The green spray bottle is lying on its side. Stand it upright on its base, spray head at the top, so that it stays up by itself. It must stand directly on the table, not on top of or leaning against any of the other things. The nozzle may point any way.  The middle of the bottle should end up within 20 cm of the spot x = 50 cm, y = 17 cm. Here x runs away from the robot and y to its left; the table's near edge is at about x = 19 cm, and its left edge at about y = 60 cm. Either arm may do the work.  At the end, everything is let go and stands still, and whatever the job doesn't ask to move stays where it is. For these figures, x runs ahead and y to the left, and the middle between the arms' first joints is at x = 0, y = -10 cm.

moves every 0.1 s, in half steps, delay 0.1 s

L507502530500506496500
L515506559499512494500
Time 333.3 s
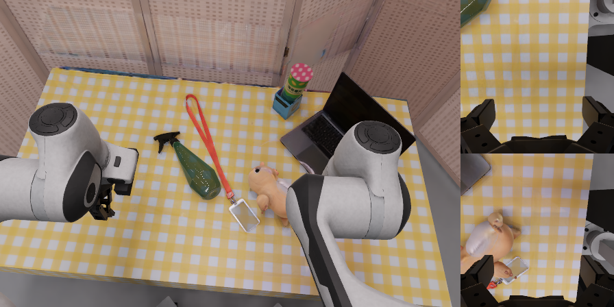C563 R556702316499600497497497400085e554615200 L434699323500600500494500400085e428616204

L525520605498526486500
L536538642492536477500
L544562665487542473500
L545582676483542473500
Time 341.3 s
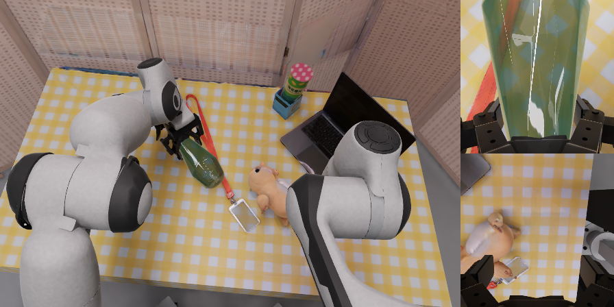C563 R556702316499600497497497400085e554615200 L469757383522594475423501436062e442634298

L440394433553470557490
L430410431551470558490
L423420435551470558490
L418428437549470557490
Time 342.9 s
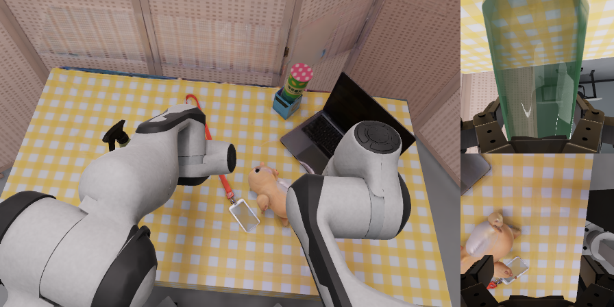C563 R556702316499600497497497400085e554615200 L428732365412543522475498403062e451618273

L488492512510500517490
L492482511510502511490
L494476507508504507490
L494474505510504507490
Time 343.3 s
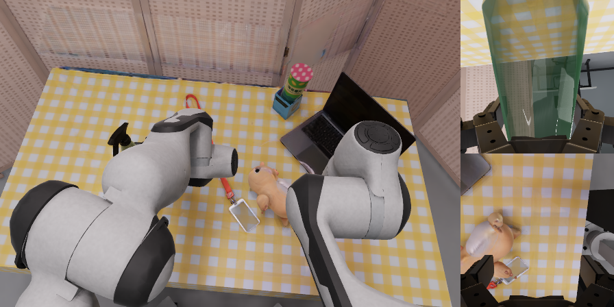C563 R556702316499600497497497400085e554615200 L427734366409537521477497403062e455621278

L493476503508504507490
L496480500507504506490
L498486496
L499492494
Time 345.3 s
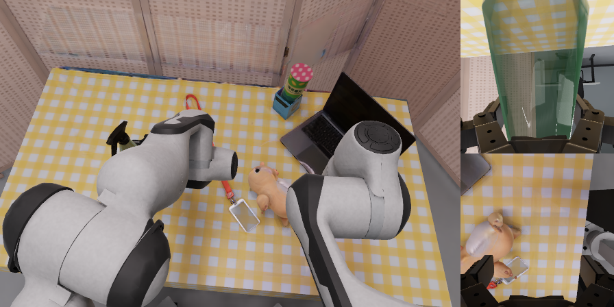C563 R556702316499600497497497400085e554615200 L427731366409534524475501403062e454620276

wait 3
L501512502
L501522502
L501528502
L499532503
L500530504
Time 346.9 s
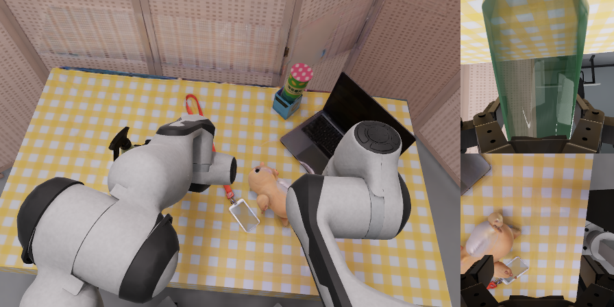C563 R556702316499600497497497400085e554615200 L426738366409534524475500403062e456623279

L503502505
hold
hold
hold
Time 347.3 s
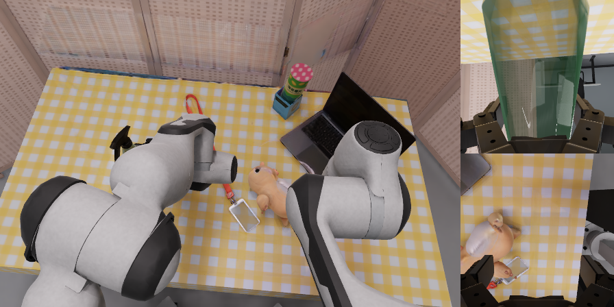C563 R556702316499600497497497400085e554615200 L427738367409534524475500403062e457623280

hold
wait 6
L498500496500500500523
L498500496500500500523
L498500496500500500523
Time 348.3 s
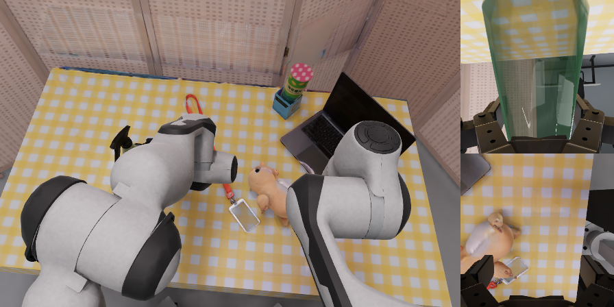C563 R556702316499600497497497400085e554615200 L427738367409534524475501403064e457624280

L498500496500500500519
L498500496500500500507
hold
hold
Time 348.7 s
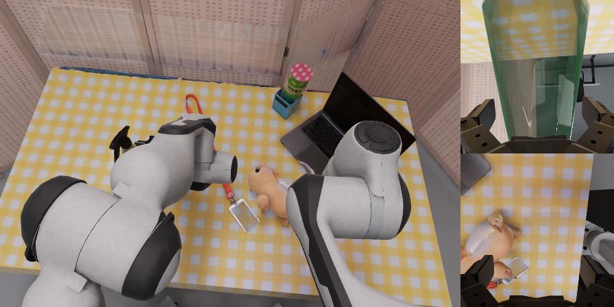C563 R556702316499600497497497400085e554615200 L426738366409533524475501403085e457624280

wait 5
L520492495
L538484491
L565468483
L586454477
L600442473
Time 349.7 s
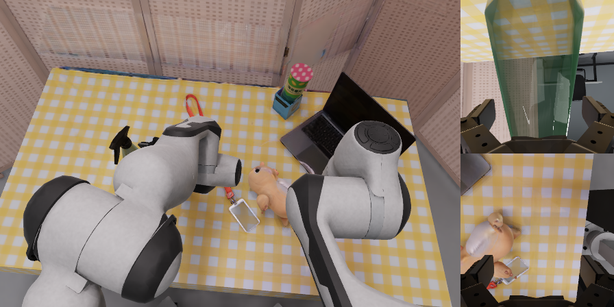C563 R556702316499600497497497400085e554615200 L429738366409532525473500404085e457624280

L605434469497496495500
L592436470496496495500
L578440472493496494500
L556452478493494494500
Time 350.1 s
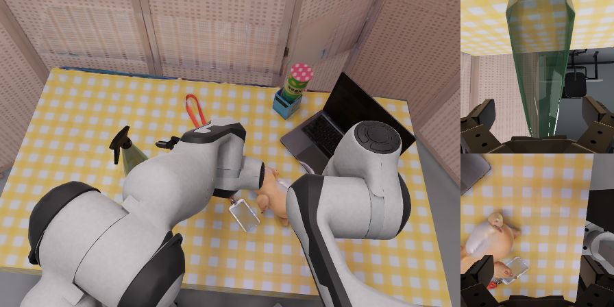C563 R556702316499600497497497400085e554615200 L445729362409531527472502404085e460622275

L542462480493494494500
L524476484493494494500
L514486487493494494500
L509492487493494494500
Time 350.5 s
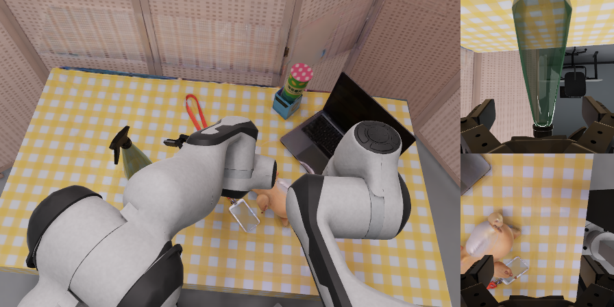C563 R556702316499600497497497400085e554615200 L450725361409531527473503404085e460621273

L507492488491494495500
L507492488492496497500
L507492488494496496500
L507492492494496496500
L506492495
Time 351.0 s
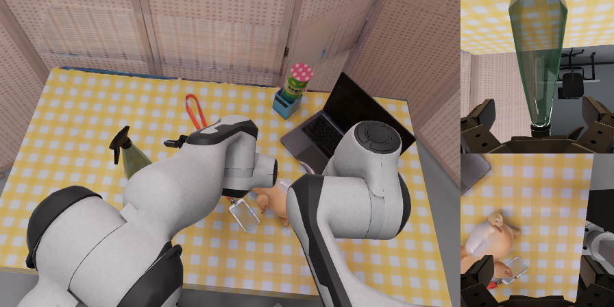C563 R556702316499600497497497400085e554615200 L451725360409532525474501403085e460621273

L503494496
hold
hold
L496502500
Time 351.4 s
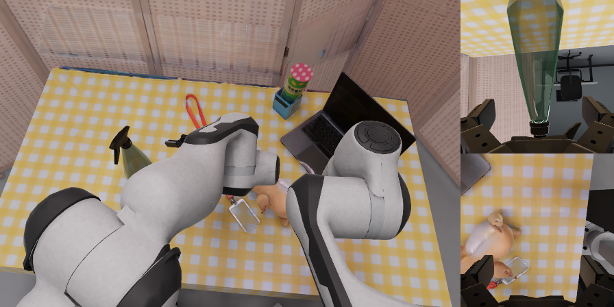C563 R556702316499600497497497400085e554615200 L452723360409534523475500403085e459620272

L497504499
L497504499
L500504500
L500504500
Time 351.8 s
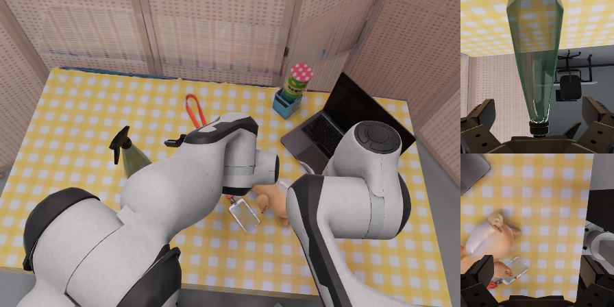C563 R556702316499600497497497400085e554615200 L452723360409534523475500403085e459620272

L500504500
L500504500
hold
hold
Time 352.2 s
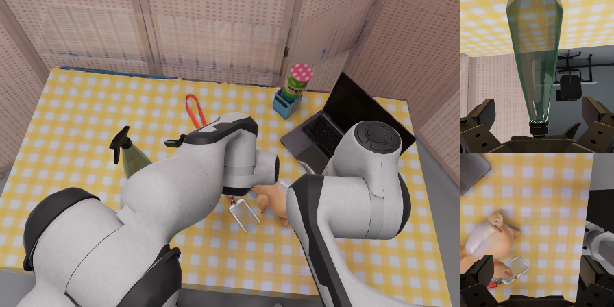C563 R556702316499600497497497400085e554615200 L452723360409534523475500403085e459620272

hold
hold
hold
hold
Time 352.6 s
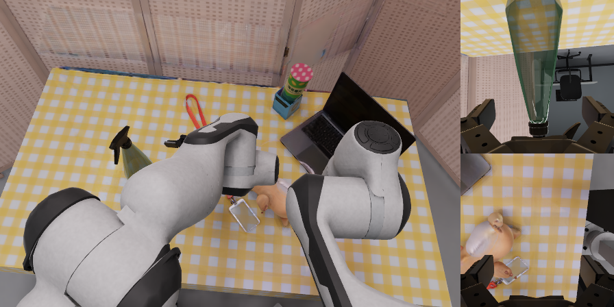C563 R556702316499600497497497400085e554615200 L451723360409534523475500403085e459620272

hold
hold
hold
hold
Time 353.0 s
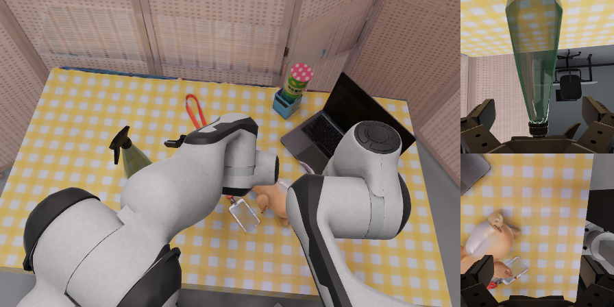C563 R556702316499600497497497400085e554615200 L451723360409534523475500403085e459620272

done
